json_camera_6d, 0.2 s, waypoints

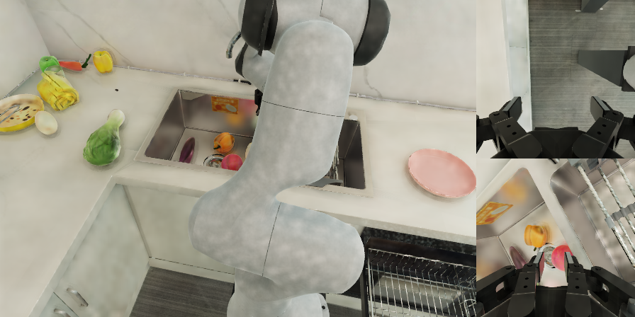R 88 -153 1142, -27 43 86, 69 71 -14, 26. L -373 446 216, 1 67 74, 98 13 -13, 85. Camera 1006, 1 -68 -73
{"right": {"position": [0.088, -0.153, 1.142], "rotation": [0.673, -0.551, 0.493, 0.686, 0.714, -0.140], "gripper": 0.026}, "left": {"position": [-0.373, 0.446, 0.216], "rotation": [0.184, -0.727, 0.662, 0.983, 0.131, -0.130], "gripper": 0.085}}

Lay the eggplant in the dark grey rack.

{"right": {"position": [-0.086, -0.142, 1.153], "rotation": [0.338, -0.736, 0.587, 0.912, 0.411, -0.010], "gripper": 0.026}, "left": {"position": [-0.373, 0.446, 0.216], "rotation": [0.184, -0.727, 0.662, 0.983, 0.131, -0.130], "gripper": 0.085}}
